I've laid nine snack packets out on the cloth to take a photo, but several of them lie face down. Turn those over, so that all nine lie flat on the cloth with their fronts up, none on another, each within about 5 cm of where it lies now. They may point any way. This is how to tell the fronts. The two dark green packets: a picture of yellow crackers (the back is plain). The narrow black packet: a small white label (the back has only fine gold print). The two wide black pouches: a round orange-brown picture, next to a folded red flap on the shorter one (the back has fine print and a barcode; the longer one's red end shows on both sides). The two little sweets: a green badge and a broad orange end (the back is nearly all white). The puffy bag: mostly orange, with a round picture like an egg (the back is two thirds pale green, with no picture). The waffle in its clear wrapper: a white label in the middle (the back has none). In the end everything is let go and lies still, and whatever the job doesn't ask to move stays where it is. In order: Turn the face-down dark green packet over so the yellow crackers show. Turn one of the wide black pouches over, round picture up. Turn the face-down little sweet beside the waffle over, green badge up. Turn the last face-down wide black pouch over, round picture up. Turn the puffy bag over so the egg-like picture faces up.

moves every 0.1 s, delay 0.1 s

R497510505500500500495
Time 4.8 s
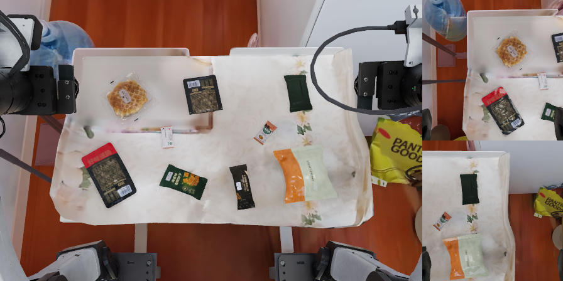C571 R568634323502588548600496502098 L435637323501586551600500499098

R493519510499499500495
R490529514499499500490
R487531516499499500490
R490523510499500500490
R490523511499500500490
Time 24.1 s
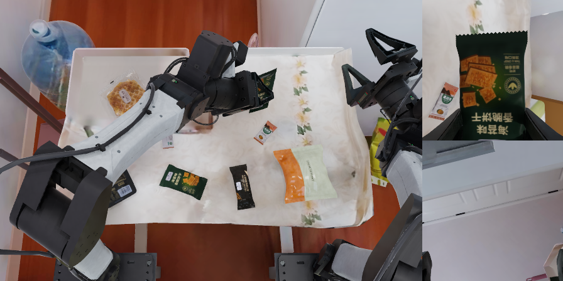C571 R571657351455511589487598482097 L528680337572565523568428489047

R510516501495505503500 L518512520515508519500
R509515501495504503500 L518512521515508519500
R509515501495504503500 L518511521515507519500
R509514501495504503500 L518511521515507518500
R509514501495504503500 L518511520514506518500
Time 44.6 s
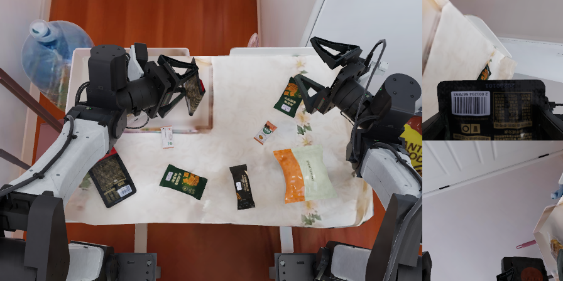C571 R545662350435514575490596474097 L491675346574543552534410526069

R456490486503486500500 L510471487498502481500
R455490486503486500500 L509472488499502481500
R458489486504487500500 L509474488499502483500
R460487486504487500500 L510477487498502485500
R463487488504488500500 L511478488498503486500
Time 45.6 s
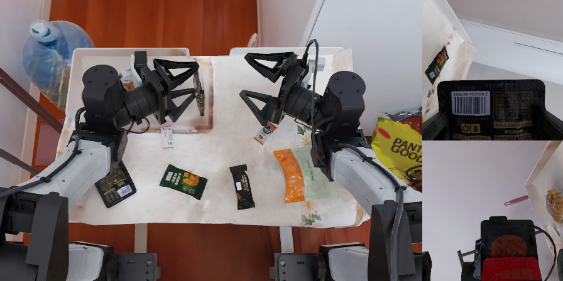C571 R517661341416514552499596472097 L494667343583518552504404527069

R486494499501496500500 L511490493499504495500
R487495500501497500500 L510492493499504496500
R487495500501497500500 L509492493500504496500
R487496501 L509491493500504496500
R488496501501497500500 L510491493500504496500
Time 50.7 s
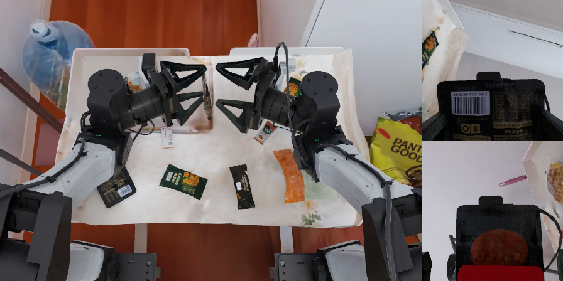C571 R504662337410514541503596472097 L498665340586513548499404528070

R490500493500496500500
R493500495
R494500495
R494501495499498500500
R494501494499497500500
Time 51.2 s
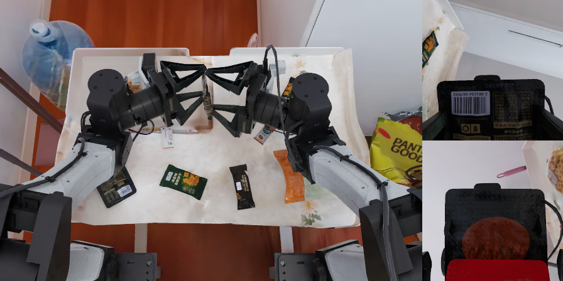C571 R500662334408514537504596473097 L498665340586513548499404528070

R494500494
R496500495
R498500497
hold
hold
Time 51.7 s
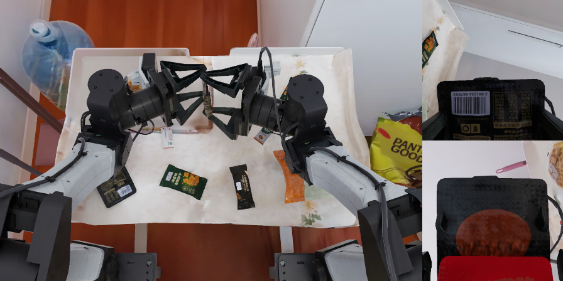C571 R498662333407514535504596473097 L498665340586513548499404528070

hold
R500500499500499500495
R500500499500499500495
R500500499500500500490
R500500500500500500490
R500501500500500500490
R500501499500500500490
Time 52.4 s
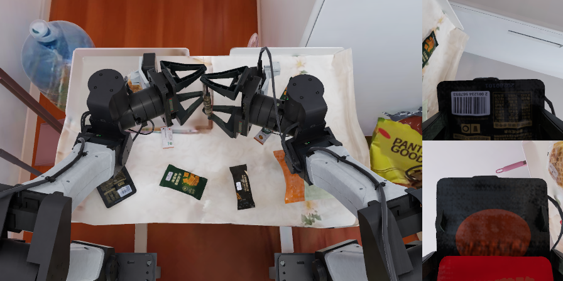C571 R498662333407514534504596473083 L498665340586513548499404528070

R500501499500500500490
R500500499500500500490
R500501499500499500490
R500501499500499500490
R500501499500500500490
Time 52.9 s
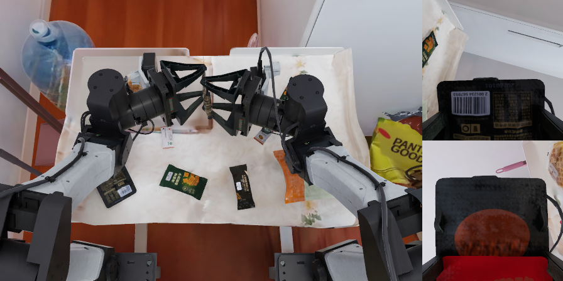C571 R498662333407514535504596473069 L498665340587513548499404528070

R501500500500500500495
R501501500500500500495
R500501499500500500495 L500501500500500500528
R500501499500500500505 L500501500500500500528
R501501499 L500501500500500500515
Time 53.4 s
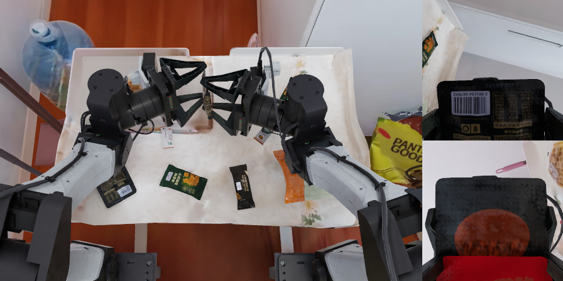C571 R498662333407514534504596473069 L498664340587513548499404528089

R501501499
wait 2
L491501505499498500500
L483501509499497500500
L471501513499494500500
L461501516499492500500
L466502513499493500500
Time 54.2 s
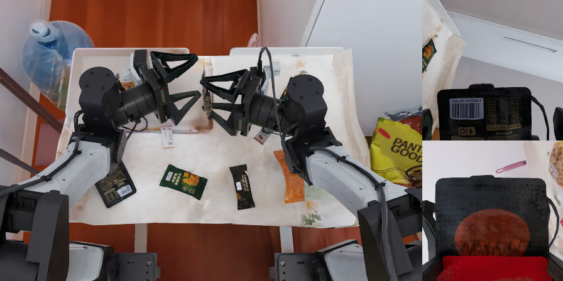C571 R498662333407514534504596473070 L493664343584512552497404527097

R501504501501499496500 L466501511500492500500
R500507503502498492500 L464500511500491500500
R500504503504498491500 L464500510500490500500
R499496506509497491500 L462500510500489500495
R499496507510497490500 L460499509500488500495
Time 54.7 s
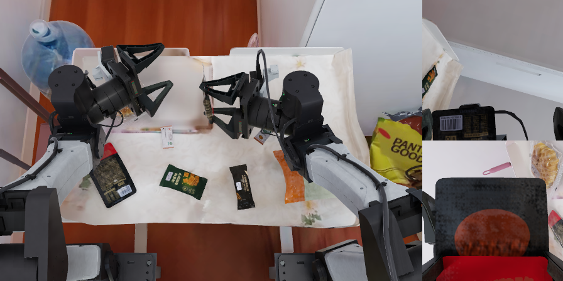C571 R498666332408523532512594468070 L478664349576512563493404527096

R499496507511497490500 L460499508500488500490
R499497508512497488500 L459498508500486500490
R499500509512496486500 L457497508500485500490
R500499509512497488500 L463498507500486499490
R498501511513495486500 L468499506499488499493
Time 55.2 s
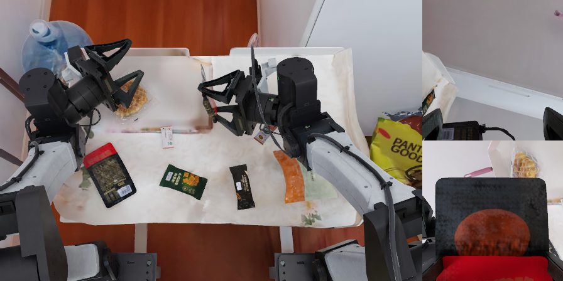C571 R498669334412536530528592472070 L463663353565511575489404525079

R498508511511495482500 L472500505499489499500
R497512513512493478500 L478501504499491500500
R497515515514493476500 L486501503499494500500
R497516516515493475500 L491501501499496500500
R498517517515493475500 L492500501499496500500
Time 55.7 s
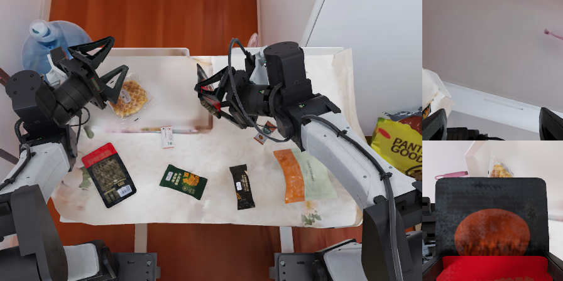C571 R498672336421555527551584481070 L456662355559511580486404524074

R499517518514493474500 L492501501499496500500
R500518518513493474500 L492500501499496500500
R499518519513493473500 L492500501499497500500
R499519519512494473500 L493500500499497500500
R499519520512494473500 L493500500500497500500
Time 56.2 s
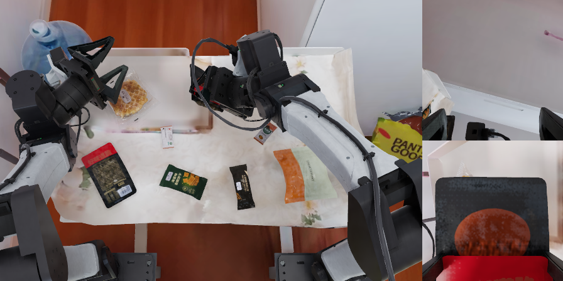C571 R496679341440574529577564496070 L456663355558511580486404524074

R500519521512495473500 L493500501500497500500
R500520522512495473500 L493500501500497500500
R499520522512495473500 L493500500500497500500
R499523523511496472500 L493500500499497500500
R499525523511496472500 L493500500499497500500
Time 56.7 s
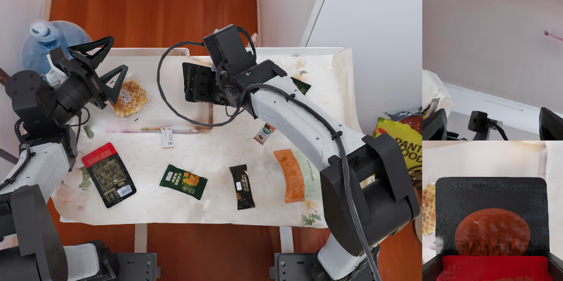C571 R493686347463586535593536508070 L456662355558511580486404524074

R501532520509496473500 L493500500500497500500
R504535516507497475500 L493500500500497500500
R505533512505498478500 L493500500500497500500
R506528507503499484500 L493500500499497500500
R506521504502499489500 L493500500499497500500
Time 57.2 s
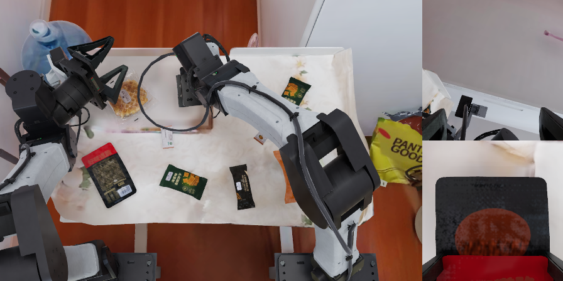C571 R492699351487590541599508515070 L456662355558511580486404524074

R505517502500499492500 L493500500500497500500
R505518499499499493500 L493500500500497500500
R504520497498499494500 L493500500500497500500
R503519496498499494500 L493500500500497500500
R503519495498499495500 L493500500500497500500
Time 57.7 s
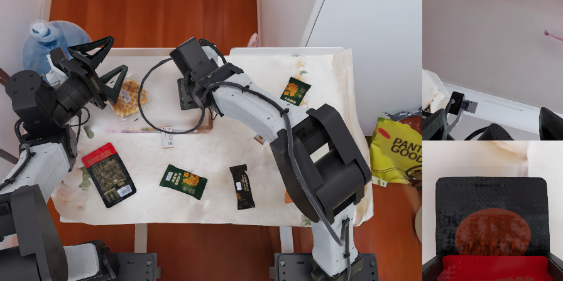C571 R493702352493591542599501515070 L456662355558511580486404524074

R504520494498499495500 L493501500499497500500
R505522493497499494500 L493501500499497500500
R506522492496499494500 L494500500
R506521492496499494500 L495500500
R505518492497499495500 L495500500
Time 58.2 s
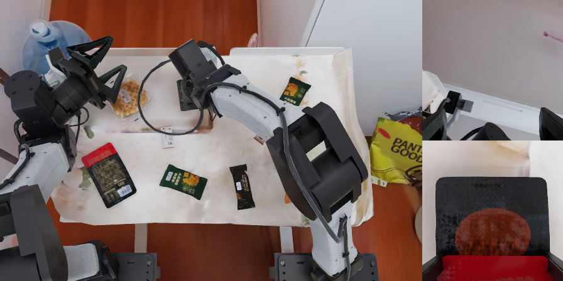C571 R493704353494590542599500515070 L455662355558511581486404524074

R505516493497499495500 L495500500
R505516492497499495500 L496500500
R505516492497499496500 L497500500
R505516492497499496500 L498500500
R505516492497499496500 L498501500
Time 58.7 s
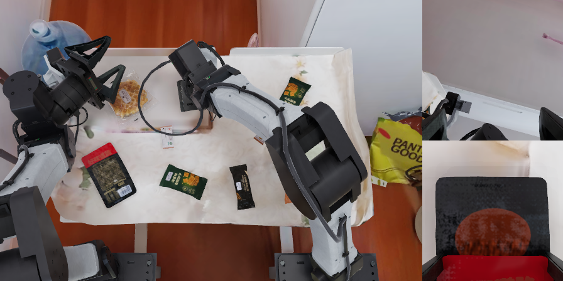C571 R493705352494591542599499515070 L454662355557511581486404524074

R504515493497499496500 L498501500
R504514493497499496500
R504513494497499496500
R504511495498499496500
R504511495498499496500
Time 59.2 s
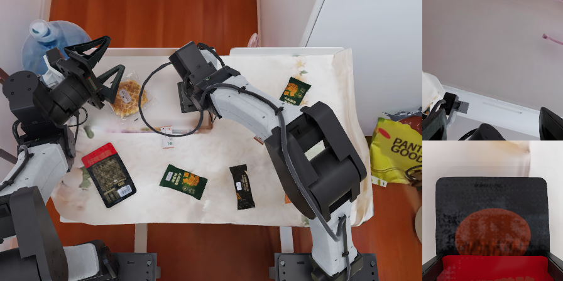C571 R493706352495591541599499516070 L454662355557512582485404524074

R504511495498499497500
R503511494498499497500
R503511494498499497500
R503510495498500497500
R503510496498500497500
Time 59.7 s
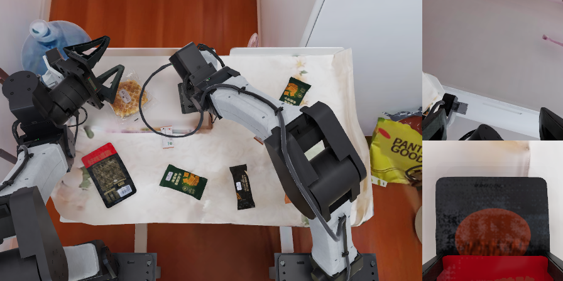C571 R494706352495591541599498516070 L454662355556512582485404524074

R503510496498500497500
R503510496498500497500
R502510496498500497500
R502510496498500497500
R502508496
R502505497
R502505497
R502505497
R502505497
R502505497
R502505497
R502505497
R502504497
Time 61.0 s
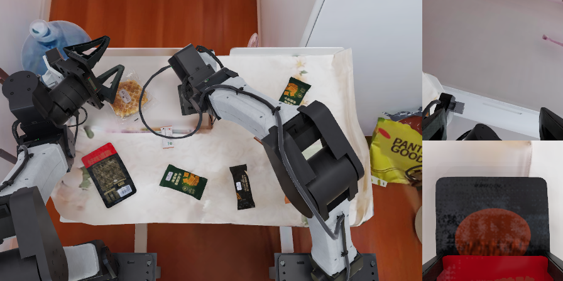C571 R494708351496591541599497516070 L454662355556512582485404524074

R502503498
R501502499
R501501499
R501501499
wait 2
R501501499500500500528 L494501500500498500500
R501501499500500500528 L488501501500496500500
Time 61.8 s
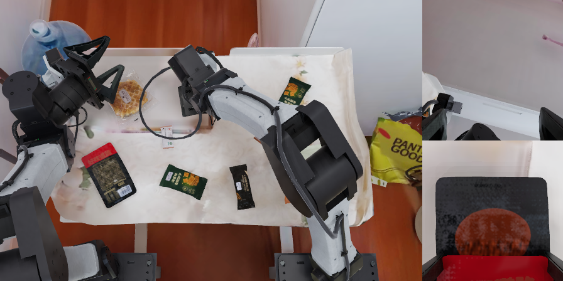C571 R494708351497592540599496516076 L454662355556512582485404524074

R500486501502500502515 L483501501500495500500
R498470503505500504500 L481501500500494500500
R498467503506500505500 L485501500500496500500
R492454505507500506500 L493501500
R487446504508500507500
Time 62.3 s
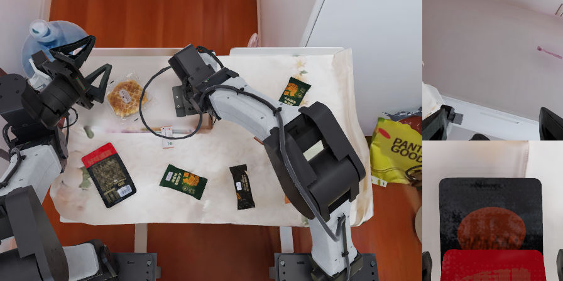C571 R494706350497591540599496516096 L447662356550512586484404523074

R485448505508500507500
R475449499508501508500
R470453489506502507500
R468458485504503506500
R467461482504504507500
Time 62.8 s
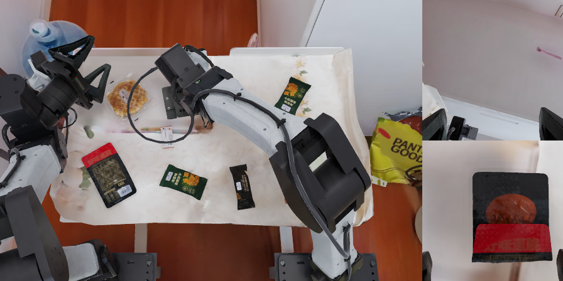C571 R488698345496591540598496518096 L447662356550512586484404523074

R468464482505505507500
R471467482505506507500
R472473481505506506495
R475477483505506506495
R478481485504506505490
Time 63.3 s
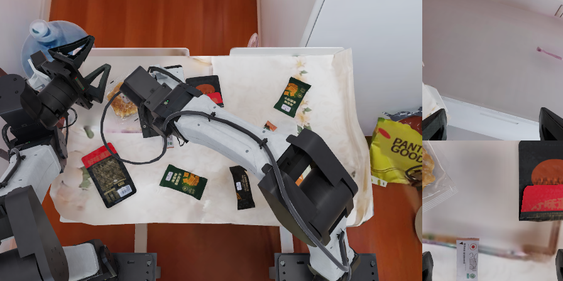C571 R478694333497592539598495517094 L447662356550512586484404523074

R481483490503505505490
R487489496503505504490
R493495500502504503490
R496500501501503502490
R497503501501502501490
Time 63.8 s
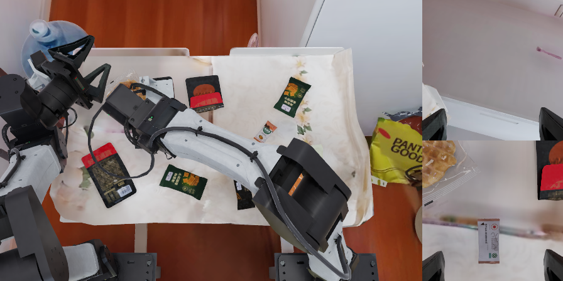C571 R473693328498591540599496514075 L447662356550512586484404523074

R498505500501502500490
R498506499500502500490
R499507498500502500490
R500508498500501500490
R500506499500501500494
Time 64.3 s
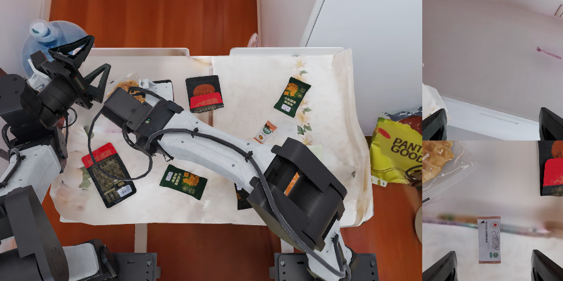C571 R473696327499592540599495513056 L447662356550512586484404523074

R500504500
R499502501
hold
hold
hold
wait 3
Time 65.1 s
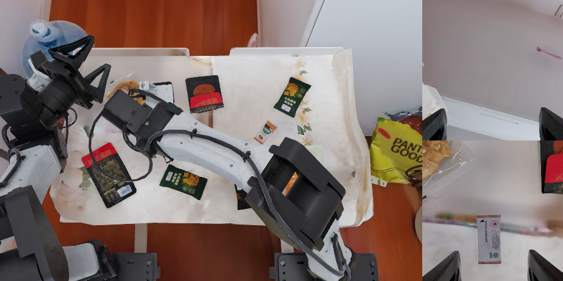C571 R473697326500592540599495512052 L447662356550512586484404523074

hold
hold
R498509501
R497517503
R498522504
R500521504
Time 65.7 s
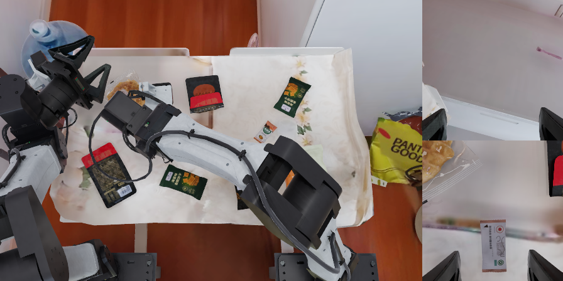C571 R472700327499591541599496512052 L447662356550512586484404523074

R500516505
R501511506
R502509506
R502508505
R502508505
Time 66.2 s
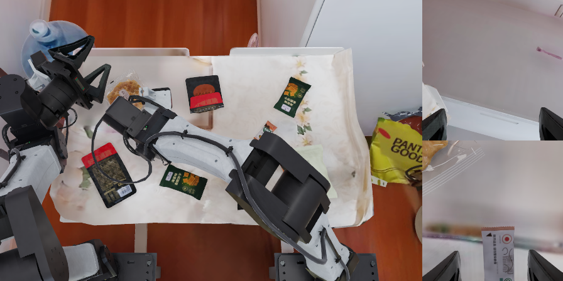C571 R471706328499591540599496512052 L447662356550512586484404523074

R503508506
R503508507
R504506506
R504503506
R505502505
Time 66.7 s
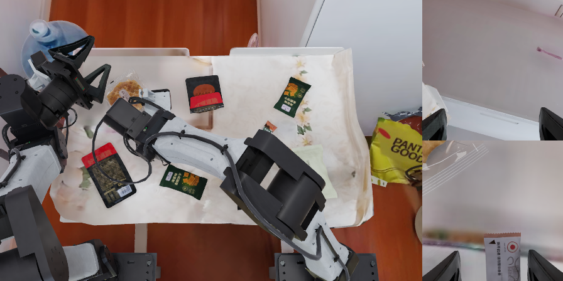C571 R470709329499591541599496512052 L447662356550512586484404523074

R505502505
R505502505
R505502505
R505502505
R504502504
R503502501
R502502500
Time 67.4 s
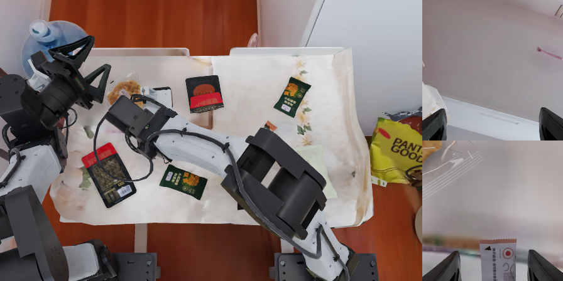C571 R471709330499591541599496512052 L447662356550512586484404523074

R502502500
R502502500
R502502500
R502502500
R502502500
R501502500
R501502500
R501502500
R501502500
R502502500499500500495
R501502500499500500495
R502501500500500499490
R502501500500500499490
R503501500500500499490
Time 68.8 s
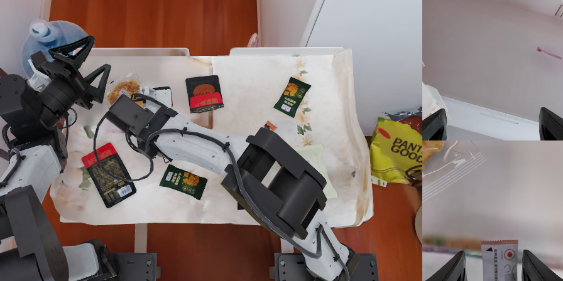C571 R470709330498591540599497513042 L447662356550512586484404523074

R503501499500500499490
R503501499500501499490
R503501499500501499490
R503501499500501499490
R503501499500501498490
